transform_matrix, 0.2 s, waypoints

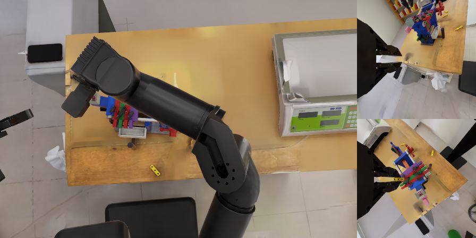R 501 -46 255, 13 -11 -99, 66 75 0, 12. L 438 254 220, 49 -31 -82, -11 91 -41, 21. Camera 206 -187 1113, 21 -1 -98, -6 -100 0
right matrix: -0.740 0.660 0.127 0.501 0.651 0.751 -0.108 -0.046 -0.167 0.002 -0.986 0.255; gripper: 0.012
left matrix: -0.866 -0.113 0.488 0.438 -0.290 0.907 -0.306 0.254 -0.408 -0.407 -0.818 0.220; gripper: 0.021

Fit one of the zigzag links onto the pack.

right matrix: -0.759 0.638 0.130 0.500 0.629 0.770 -0.103 -0.031 -0.166 0.003 -0.986 0.255; gripper: 0.000
left matrix: -0.866 -0.112 0.488 0.438 -0.290 0.907 -0.306 0.254 -0.408 -0.406 -0.818 0.220
